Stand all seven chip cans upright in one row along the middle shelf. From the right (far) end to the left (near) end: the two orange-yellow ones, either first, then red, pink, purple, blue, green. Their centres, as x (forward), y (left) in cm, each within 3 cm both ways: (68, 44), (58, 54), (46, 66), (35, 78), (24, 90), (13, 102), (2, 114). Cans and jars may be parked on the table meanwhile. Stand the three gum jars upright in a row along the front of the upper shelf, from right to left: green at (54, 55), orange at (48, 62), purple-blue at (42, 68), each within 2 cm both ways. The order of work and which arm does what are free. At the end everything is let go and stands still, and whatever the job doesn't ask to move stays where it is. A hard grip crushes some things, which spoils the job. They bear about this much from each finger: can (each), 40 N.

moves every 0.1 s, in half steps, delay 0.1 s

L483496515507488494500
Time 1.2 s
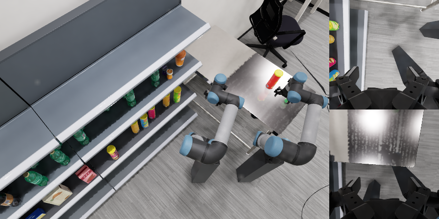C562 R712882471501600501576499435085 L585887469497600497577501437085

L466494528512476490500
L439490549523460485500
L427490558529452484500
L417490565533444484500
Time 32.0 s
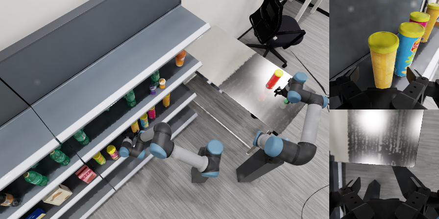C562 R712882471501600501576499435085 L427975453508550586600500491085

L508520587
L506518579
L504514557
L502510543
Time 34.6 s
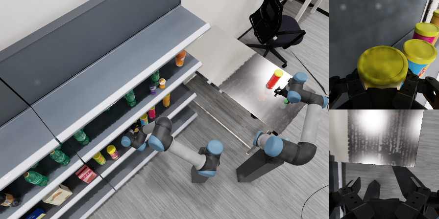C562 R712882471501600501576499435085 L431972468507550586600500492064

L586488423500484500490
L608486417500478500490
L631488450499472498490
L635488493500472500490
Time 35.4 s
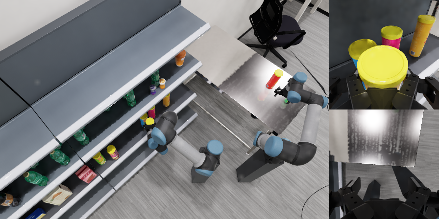C562 R712882471501600501576499435085 L470968469482550585598501520064

L614506609499480498490
L616508608499480498490
L616508606499478498490
L613508605499478498490
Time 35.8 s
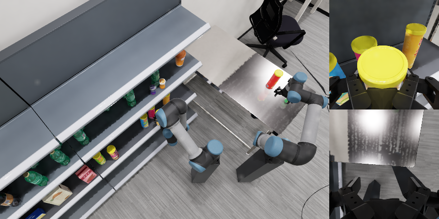C562 R712882471501600501576499435085 L491967489472549582595501532064

L613508605499478498490
L613508605499480498490
L615508605498480499490
L613508605498478499490
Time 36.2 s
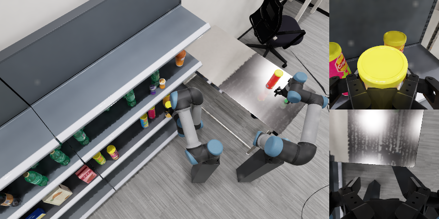C562 R712882471501600501576499435085 L511967509461549578590500544064

L606508609498478499490
L597506616499478498490
L573506625500478500490
L556508632500478500490
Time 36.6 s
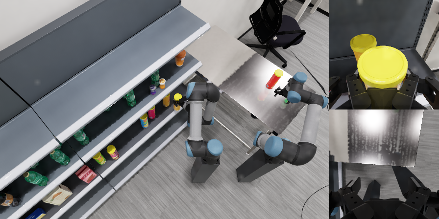C562 R712882471501600501576499435085 L530969533450550571581500558064

L528510635500480500490
L514510635500482500490
L497514628500482500490
L494520618500482500490
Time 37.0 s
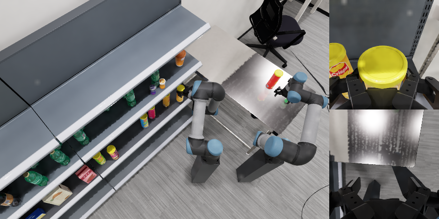C562 R712882471501600501576499435085 L532969555442550565575500566064

L495538576500488500490
L497552542500494500490
L499550511
L499536504
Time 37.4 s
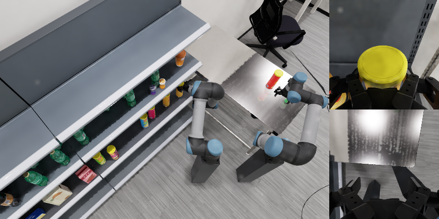C562 R712882471501600501576499435085 L531976566439549562571499570064

L499522496
L499518496
L499514496
L499512496
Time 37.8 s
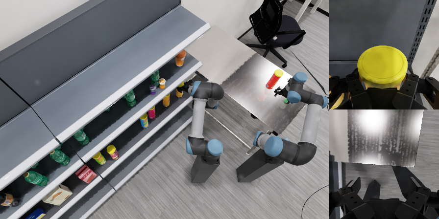C562 R712882471501600501576499435085 L531977566439549562571499570064

L499510496
L499510496
L499510496
L499506498
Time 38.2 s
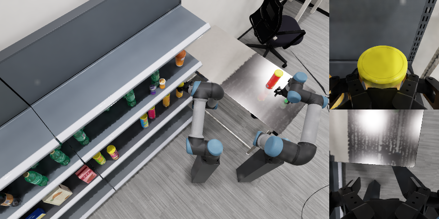C562 R712882471501600501576499435085 L531978566439549562571500570064

hold
hold
hold
L500502500498500501521
L500502500498500501521
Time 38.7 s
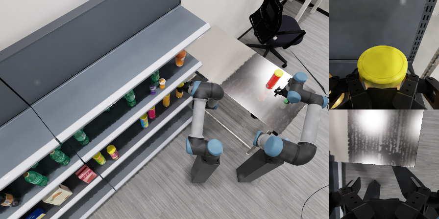C562 R712882471501600501576499435085 L531978566439550562571500570064

L500502500500500500521
L499500498500500500515
L524492474
L546486451
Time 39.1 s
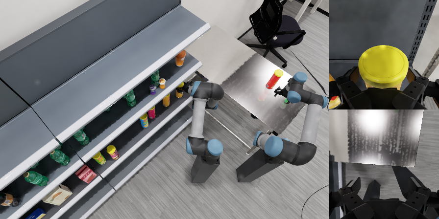C562 R712882471501600501576499435085 L532979565439550562571500570085

L557476422
L547472408
L495476393
L448482390
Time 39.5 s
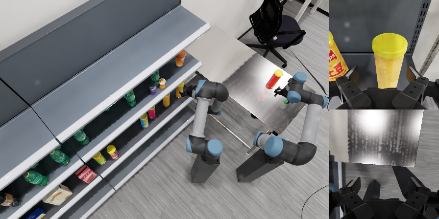C562 R712882471501600501576499435085 L539975548439550561571501570085

L406488389
L400488389
L406490402
L419494413
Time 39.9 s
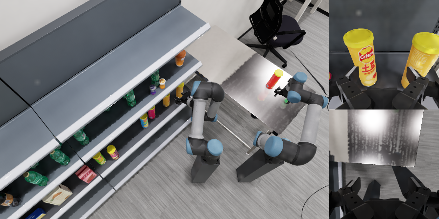C562 R712882471501600501576499435085 L522974529439550562571500570085

L455498450
L481500476
hold
hold
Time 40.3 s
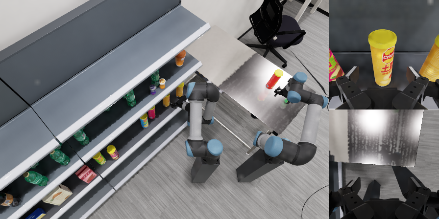C562 R712882471501600501576499435085 L516973522439550562571500570085

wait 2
L480506518
L459514539
L440520559
L435522564
L436520562
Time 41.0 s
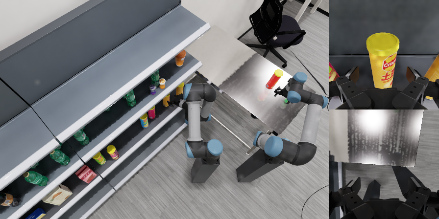C562 R712882471501600501576499435085 L507976531439550562571500570085

L442518558
L458514541
L469510532
L487504514499500498460
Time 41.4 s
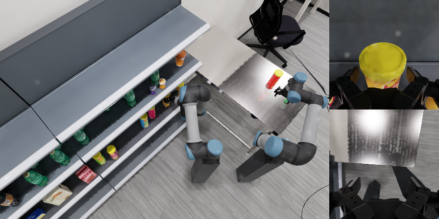C562 R712882471501600501576499435085 L499979539439550562571500570085

L494498508499500498460
L500494500500500500460
L499490502500500500460
L499484502500500500460
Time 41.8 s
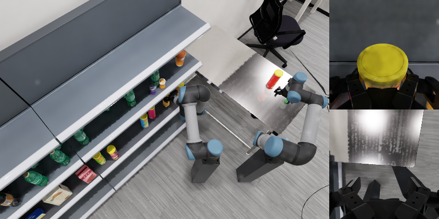C562 R712882471501600501576499435085 L498979540439550561571500570064

L499476502500500500460
L499462502502500501460
L499454502
L501464502
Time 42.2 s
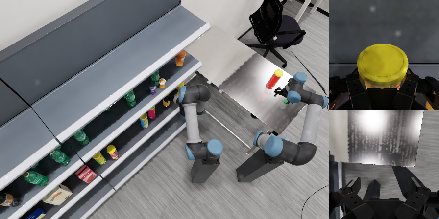C562 R712882471501600501576499435085 L498975540439550561571500570064

L501480502
L499490502
L499490504
L499490504
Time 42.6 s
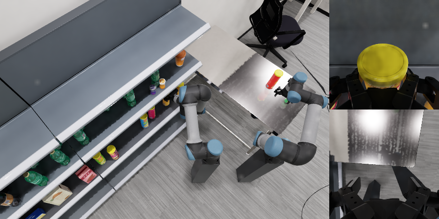C562 R712882471501600501576499435085 L498973540439550561571500570064

L501494504
L501496502
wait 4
L527500501
L554502499
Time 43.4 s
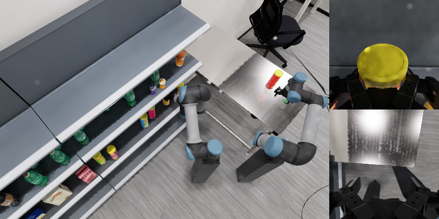C562 R712882471501600501576499435085 L499972540439550562571500570064

L554518499
L535536498
L514538498
L508530498
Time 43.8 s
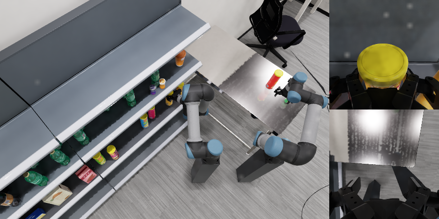C562 R712882471501600501576499435085 L507976540439550562571500570064

L501518498
L501516498
L501512498
L501510498
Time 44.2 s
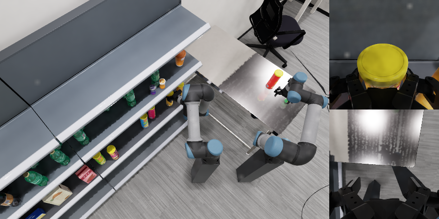C562 R712882471501600501576499435085 L507978540439549562571500570064

L501510498
L501510498
L499506498
hold
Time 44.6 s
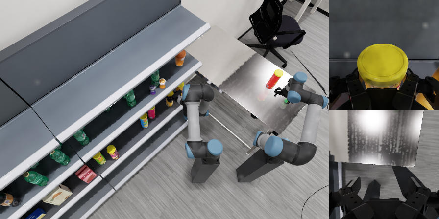C562 R712882471501600501576499435085 L507979540439550562571500570064

hold
hold
L500502500500500500521
L500502500500500500521
L500502500500500500521
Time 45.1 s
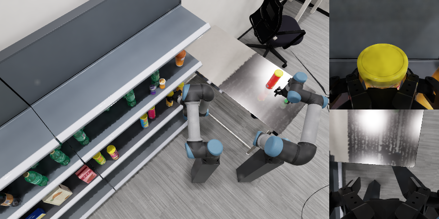C562 R712882471501600501576499435085 L507979540439550562571500570076

L500498500500500500515
L523492477
L546486451
L556478420
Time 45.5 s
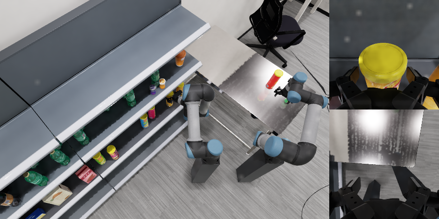C562 R712882471501600501576499435085 L512978534439550562571500570085

L548472405
L498478390
L453484386
L412492381
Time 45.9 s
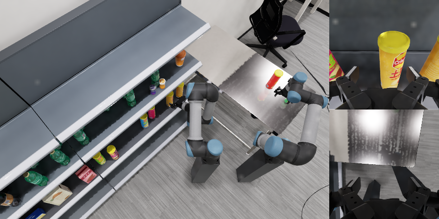C562 R712882471501600501576499435085 L512975518439550562571500570085

L406496381
L401498378
L403500378
L403500378
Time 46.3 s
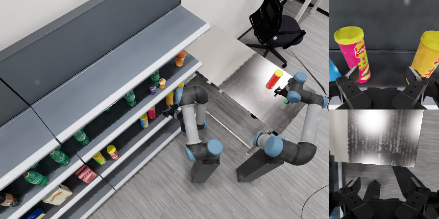C562 R712882471501600501576499435085 L494974496439549562571500570085

L403500378
L401500378
L401500378
L401500378
